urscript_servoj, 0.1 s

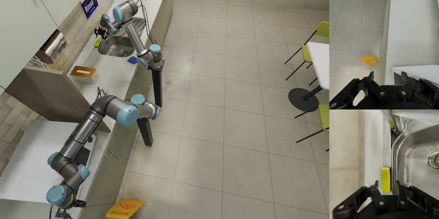R joints 59 -59 103 -162 -73 -118, 714 -497 82, 53 1 -85, -85 -1 -53, 58. L joints 160 -56 70 -117 -94 153, 162 1071 192, 14 19 -97, 98 9 16, 88. Camera -353 928 1293, 10 -47 -87, -98 -21 0
servoj([1.0212, -1.0292, 1.7973, -2.8270, -1.2781, -2.0598]) # right
rq_move(85) # right
servoj([2.7856, -0.9762, 1.2189, -2.0362, -1.6384, 2.6784]) # left
rq_move(0) # left

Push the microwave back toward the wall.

rq_move(86) # right
servoj([2.7884, -0.9716, 1.2505, -2.0739, -1.6378, 2.6795]) # left
